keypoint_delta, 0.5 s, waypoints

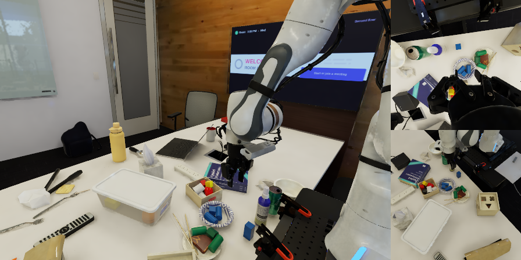R 167 429 622, 3 100 -5, -82 -1 -58, 57. Camera 642, 1 34 94, 100 -3 0

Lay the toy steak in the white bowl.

R326625485502500481486501539
